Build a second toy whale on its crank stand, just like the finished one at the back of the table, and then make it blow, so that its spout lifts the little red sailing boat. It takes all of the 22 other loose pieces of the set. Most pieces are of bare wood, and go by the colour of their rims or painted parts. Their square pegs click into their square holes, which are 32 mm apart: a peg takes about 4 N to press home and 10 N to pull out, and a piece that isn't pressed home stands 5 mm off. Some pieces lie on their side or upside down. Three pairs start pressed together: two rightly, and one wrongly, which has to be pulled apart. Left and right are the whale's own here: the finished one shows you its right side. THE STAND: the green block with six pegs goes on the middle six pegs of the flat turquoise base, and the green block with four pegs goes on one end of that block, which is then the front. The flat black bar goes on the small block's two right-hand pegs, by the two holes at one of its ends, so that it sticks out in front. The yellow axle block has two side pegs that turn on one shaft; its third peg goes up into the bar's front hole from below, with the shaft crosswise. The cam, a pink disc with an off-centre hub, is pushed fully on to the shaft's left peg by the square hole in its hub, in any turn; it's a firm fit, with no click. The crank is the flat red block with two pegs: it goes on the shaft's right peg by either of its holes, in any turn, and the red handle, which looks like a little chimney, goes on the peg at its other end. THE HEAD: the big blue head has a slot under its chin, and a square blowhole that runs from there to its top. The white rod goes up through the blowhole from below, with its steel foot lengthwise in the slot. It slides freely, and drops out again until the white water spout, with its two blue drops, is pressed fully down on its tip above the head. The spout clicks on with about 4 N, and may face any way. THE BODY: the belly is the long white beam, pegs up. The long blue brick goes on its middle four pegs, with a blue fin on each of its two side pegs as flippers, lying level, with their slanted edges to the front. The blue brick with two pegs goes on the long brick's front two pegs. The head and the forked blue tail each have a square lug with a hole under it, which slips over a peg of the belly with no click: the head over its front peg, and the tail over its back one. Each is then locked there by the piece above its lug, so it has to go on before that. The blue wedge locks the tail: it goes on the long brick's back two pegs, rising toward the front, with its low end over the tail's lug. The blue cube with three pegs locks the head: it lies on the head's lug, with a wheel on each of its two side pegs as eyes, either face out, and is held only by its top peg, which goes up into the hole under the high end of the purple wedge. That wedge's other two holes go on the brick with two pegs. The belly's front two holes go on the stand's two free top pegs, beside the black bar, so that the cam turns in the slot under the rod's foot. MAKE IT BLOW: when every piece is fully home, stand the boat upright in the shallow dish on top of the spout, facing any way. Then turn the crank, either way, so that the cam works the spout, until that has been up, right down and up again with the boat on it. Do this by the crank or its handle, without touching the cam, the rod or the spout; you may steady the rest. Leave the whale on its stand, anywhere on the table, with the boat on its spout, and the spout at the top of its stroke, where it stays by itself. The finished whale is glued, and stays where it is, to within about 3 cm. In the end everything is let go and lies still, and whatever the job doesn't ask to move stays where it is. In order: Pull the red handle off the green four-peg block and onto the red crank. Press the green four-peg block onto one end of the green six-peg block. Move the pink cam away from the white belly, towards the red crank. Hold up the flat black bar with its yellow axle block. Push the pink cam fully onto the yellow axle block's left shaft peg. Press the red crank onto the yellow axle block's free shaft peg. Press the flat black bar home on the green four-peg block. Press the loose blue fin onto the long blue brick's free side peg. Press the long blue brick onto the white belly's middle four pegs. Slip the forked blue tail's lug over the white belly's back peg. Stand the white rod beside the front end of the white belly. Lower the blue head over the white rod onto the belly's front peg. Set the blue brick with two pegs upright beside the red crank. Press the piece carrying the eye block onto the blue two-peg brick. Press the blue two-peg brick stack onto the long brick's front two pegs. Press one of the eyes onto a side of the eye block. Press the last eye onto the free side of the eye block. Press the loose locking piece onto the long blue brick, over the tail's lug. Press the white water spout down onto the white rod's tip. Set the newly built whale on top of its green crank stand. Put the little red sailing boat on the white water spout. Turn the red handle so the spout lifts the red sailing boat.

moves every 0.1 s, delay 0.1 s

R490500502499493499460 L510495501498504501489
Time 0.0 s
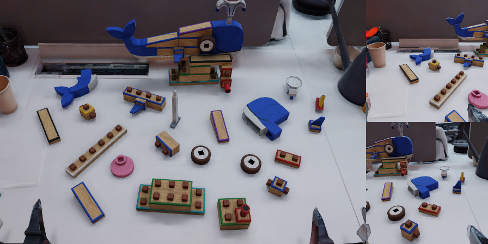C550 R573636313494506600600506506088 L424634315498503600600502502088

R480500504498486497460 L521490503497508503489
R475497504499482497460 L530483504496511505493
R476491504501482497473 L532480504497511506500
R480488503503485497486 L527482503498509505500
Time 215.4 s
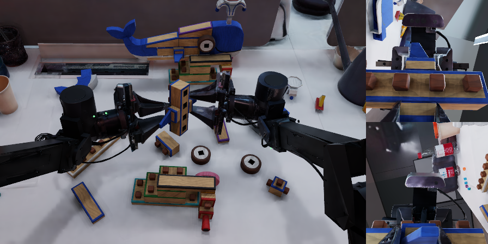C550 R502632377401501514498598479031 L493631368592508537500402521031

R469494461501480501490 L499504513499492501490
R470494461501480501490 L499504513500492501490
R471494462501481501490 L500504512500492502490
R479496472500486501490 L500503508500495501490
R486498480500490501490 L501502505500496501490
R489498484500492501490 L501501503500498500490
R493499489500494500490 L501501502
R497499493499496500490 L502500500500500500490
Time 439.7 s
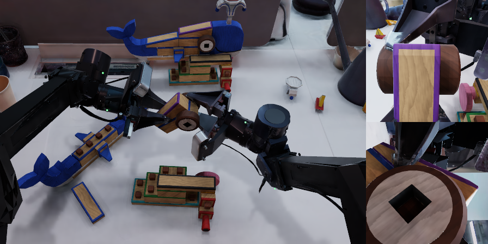C550 R506629375418495557503400496060 L496632366596527494493503400031

R495503493500495500500 L497501504
R494503492500495500500 L496501505500497501490
R496502494500496500500 L497501504
R505502490 L497501503
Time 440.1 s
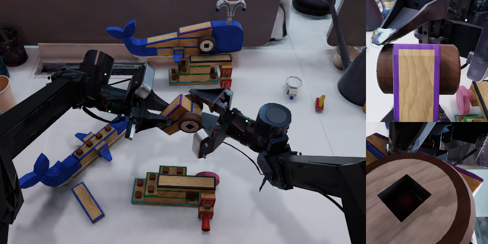C550 R505629374416495555503400496060 L496633366596527494493502400031

R514502486 L498498502
R523499483
R528495482 L500498500
R526496484500501501500
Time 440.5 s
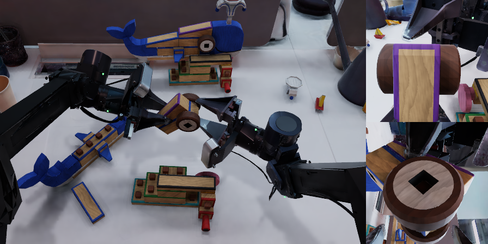C550 R512631368416497554503400498060 L495632367596527496495503400031

R523497486497503502500
R522497488492507506500 L489500502499496503490
R522497490489510508500 L477498505498493506490
R523498493487513510500 L468498508496488510490
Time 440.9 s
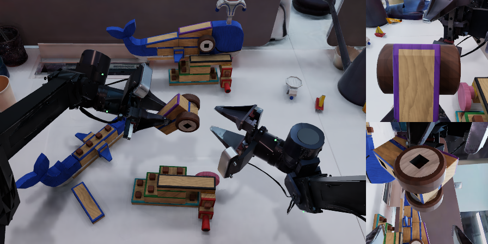C550 R520632362420498560508401507060 L492632367595531498498501400031

R524498493486514510500 L463500509494484512490
R524499493485514510500 L464502508493483513490
R524500494485514510500 L466502508492483512490
R524503494484514510500 L465504508492483512490
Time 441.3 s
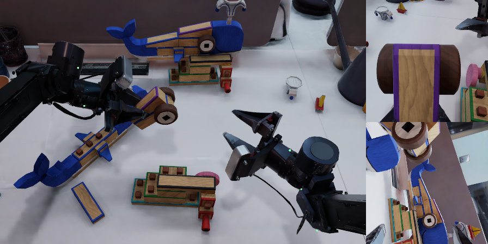C550 R528631359431501573522405522060 L478632371588545515518496402031

R525504493484514510500 L464504508492483513490
R525503493484514510500 L464504507492482513490
R524504493484514509500 L464503507493482513490
R524504492484513509500 L464503508493482513490
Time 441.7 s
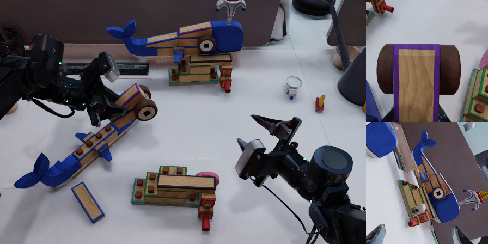C550 R537632356445509583537414534060 L465632373575560528540493409031

R525506492484513509500 L463505508493482513490
R525506492484514510500 L463510508493482513490
R524506492484514510500 L465512508493483513490
R524506491483514510500 L474521507493482513490
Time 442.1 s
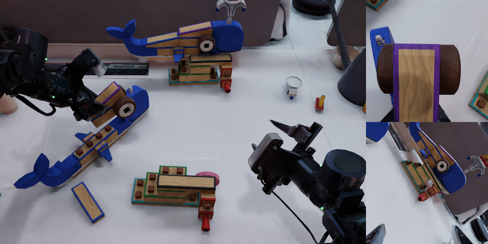C550 R546632353458519588553426541060 L452635375557574536560493420031

R524507490483514509500 L483530505493482513490
R524507490483514509500 L492536505493482513490
R524505491484514510500 L498534507495483513490
R524504492484513510500 L500528510498489508490
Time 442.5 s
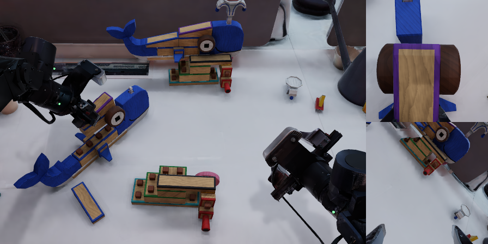C550 R554634349470533589568442544060 L449646376536585539575498434031

R524505491484513510500 L500526510499494504490
R524504490484514509500 L499517507500497502490
R523504489484514509500 L496509505
R523504490485514509500 L496504504
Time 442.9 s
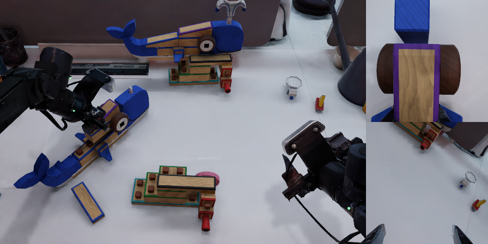C550 R563635346481548586581459541060 L450652378532586539578499438031

R524505489484513510500 L496503503
R523504489484513510500 L496503503
R522504488484513510500 L496503503
R521504488485513510500 L498503502
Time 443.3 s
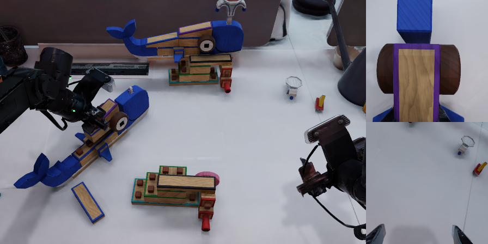C550 R572636342489562578591476532060 L449652378532586540579500438031

R521506488484513509500 L499502502
R512504492489508506500
R510504493491506506500
R511503493491506506500
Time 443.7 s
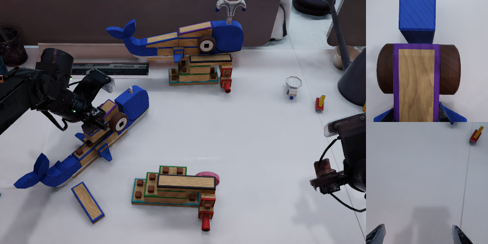C550 R578637339493572569597488523060 L449653378531586540579500438031

R512502493491507506500
R507502495493505504500
R505502495495504504500
R506501496495503503500
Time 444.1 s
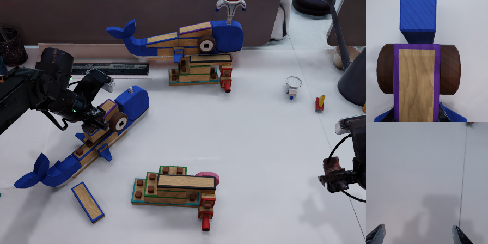C550 R581638337494577563599494516060 L449653379531586540579500438031

R507500496495504504500
R506501496495504504500
R506502495494504504500
R504501497496502503500
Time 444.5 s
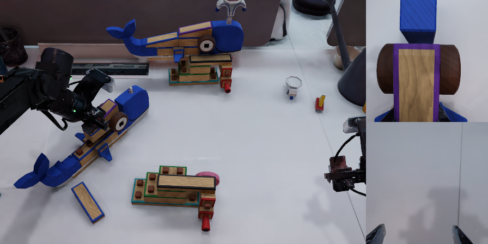C550 R584638336495581559599499510060 L449653379531586540579500438031

R501500498
hold
hold
hold
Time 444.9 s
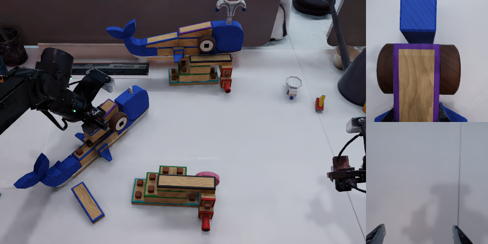C550 R585638336494582558600500510060 L449653379531586540579500438031

hold
L500501500
L502501503
L504501505
L504501506
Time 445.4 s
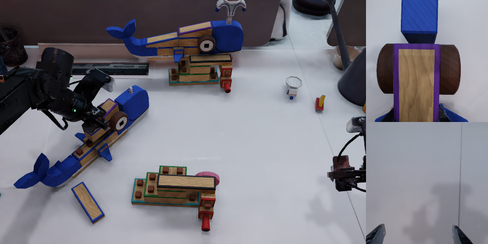C550 R585638336494582557600501510060 L449653380531586540579501439031

L505501504
L504501502
L503501501
L501501501
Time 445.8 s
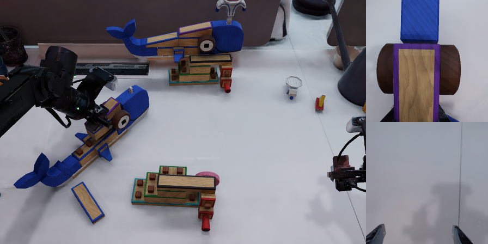C550 R585638336494582557600501510060 L450653381531586540579500439031

L501502501
L501503500
L500503500
L500503500
L500503500
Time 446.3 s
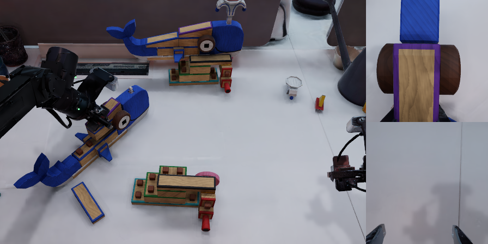C550 R585638336494582557600501510060 L450654381531586540579500439031

L500504500
L500505501
L501506501
L501506501
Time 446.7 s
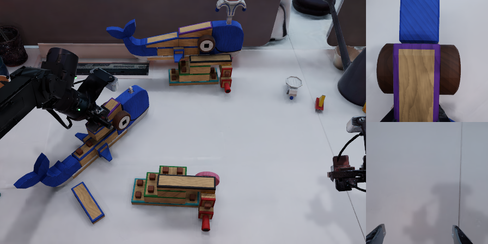C550 R585638336494582557600501510060 L451654381531586540579500438031

L500506501
L499506500
L499506499
L499506499
L499506499
L499506499
L499505499
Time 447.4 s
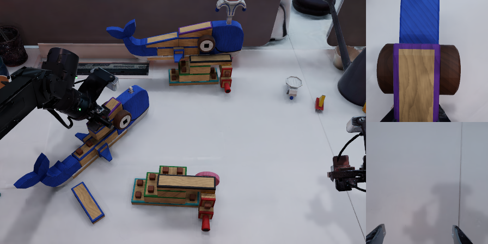C550 R585638336494582557600501510060 L451654382532586541579500438031

L499505499
L499505499
L499505499
L499505499
L499505499
L499505499
L499505499
L499505499
L499505499
L499501500
L499497501500501500490
L499496501
L500494500
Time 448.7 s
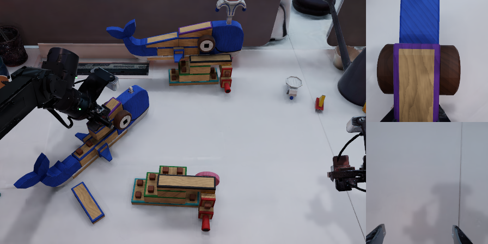C550 R585638336494582557600501510060 L451654382532586540579500438031

L499490497
L497486493500499500490
L498489494
L499492496
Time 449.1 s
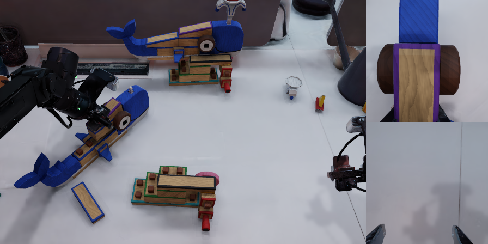C550 R585638336494582557600501510060 L450654381531586540579500438031

L500496498
L500495499
L501493499
L501493498
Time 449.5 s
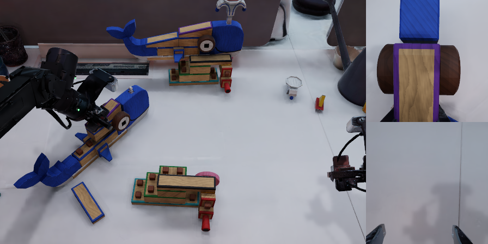C550 R585638336494582557600501510060 L450654381531586540579500439031

L501493498
L500493498
L500493498
L501494499
L501495499
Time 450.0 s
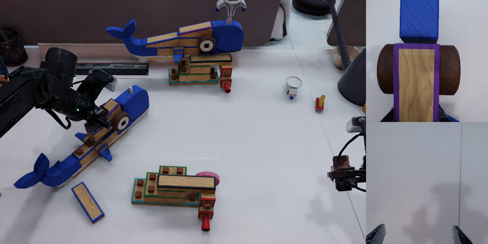C550 R585638336494582557600501510060 L450654380531586540579500439031

L501497500
L501497500
L502498500
hold
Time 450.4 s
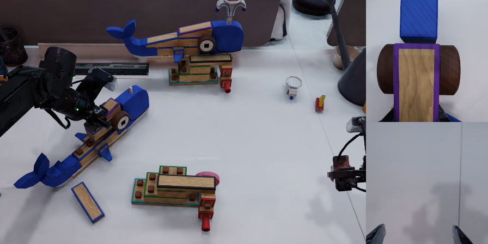C550 R585638336494582557600501510060 L450653380531586540579500439031

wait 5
L501501501
L502502503502499500490
L502503503
L501504502
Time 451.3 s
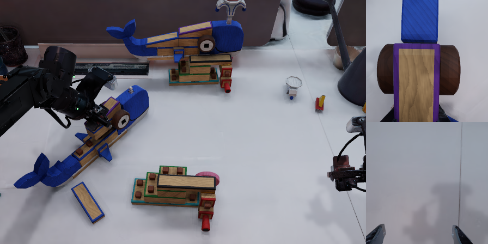C550 R585638336494582557600501510060 L450653381532585541579500439031

L500504501
L500505500
L500505500
L500505500
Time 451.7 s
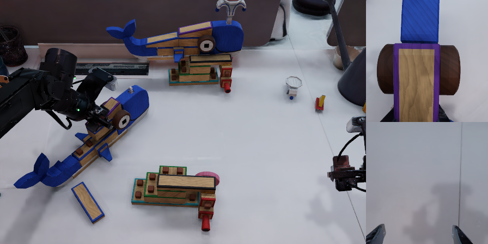C550 R585638336494582557600501510060 L451654381532585542580500439031

L500505501
L500505501
L500506502
L500507502
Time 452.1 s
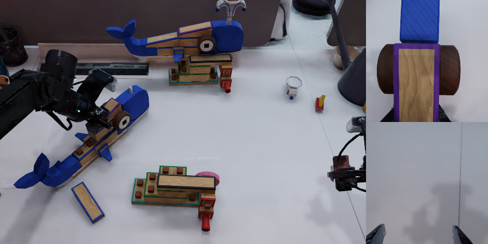C550 R585638336494582557600501510060 L451654381532585542580500439031

L500506502
L500506502
L500506502
L500506502
L500506501
L499505501
L499504500
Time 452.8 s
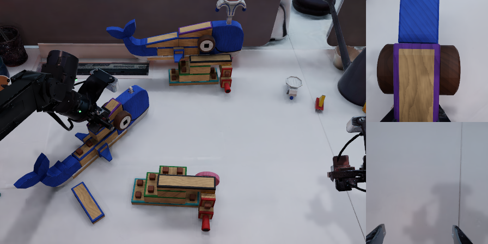C550 R585638336494582557600501510060 L451655381532585542579500439031

L499503500
hold
hold
hold
